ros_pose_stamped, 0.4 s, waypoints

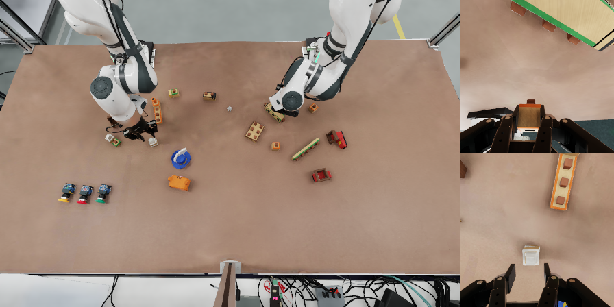R 442 -364 74, 1 0 -100, -40 92 -1, 46. L 185 303 68, -67 22 -71, -31 -95 0, 32. Camera 826 28 928, -33 -2 -94, 0 100 -2
right_pose: {position: {x: 0.4422, y: -0.3645, z: 0.0743}, orientation: {x: -0.202, y: 0.979, z: -0.003, w: 0.006}}
right_gripper: {position: 0.0460}
left_pose: {position: {x: 0.1848, y: 0.3026, z: 0.0684}, orientation: {x: -0.912, y: 0.147, z: 0.379, w: 0.058}}
left_gripper: {position: 0.0316}

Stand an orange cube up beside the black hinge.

right_pose: {position: {x: 0.4422, y: -0.3645, z: 0.0743}, orientation: {x: -0.202, y: 0.979, z: -0.003, w: 0.005}}
right_gripper: {position: 0.0456}
left_pose: {position: {x: 0.2131, y: 0.1873, z: 0.0947}, orientation: {x: -0.971, y: 0.180, z: 0.159, w: -0.003}}
left_gripper: {position: 0.0003}
